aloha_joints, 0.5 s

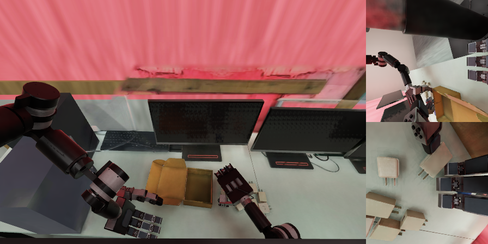R joints 85 -71 -111 -63 39 -26 -41, 380 -203 14, -2 -25 -97, -97 23 -3, 24, tips -113 -67 129, -107 -110 129, -71 -112 124, -49 -132 118. L joints -157 -76 34 103 -54 -68 -22, 247 99 156, -12 -99 1, -54 6 -84, 114, tips -111 42 144, -161 175 129, -136 197 129, -109 215 122. Torso joints 100. Base. Camera 43 -1 883, 69 1 -73, 0 -100 0
[-2.742, -1.331, 0.594, 1.803, -0.935, -1.189, -0.381, 1.00, -0.111, 0.042, 0.144, -0.161, 0.175, 0.129, -0.136, 0.197, 0.129, -0.109, 0.215, 0.122, 1.481, -1.231, -1.941, -1.099, 0.674, -0.458, -0.718, 0.21, -0.113, -0.067, 0.129, -0.107, -0.110, 0.129, -0.071, -0.112, 0.124, -0.049, -0.132, 0.118, 0.100, 0.000, 0.000, 0.000]

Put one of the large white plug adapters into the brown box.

[-2.742, -1.330, 0.594, 1.803, -0.935, -1.189, -0.381, 1.00, -0.112, 0.041, 0.144, -0.161, 0.175, 0.129, -0.136, 0.197, 0.129, -0.109, 0.215, 0.122, 1.451, -1.231, -1.903, -1.180, 0.687, -0.398, -0.766, 0.19, -0.113, -0.067, 0.129, -0.107, -0.110, 0.129, -0.071, -0.112, 0.124, -0.049, -0.131, 0.117, 0.100, 0.000, 0.000, 0.001]
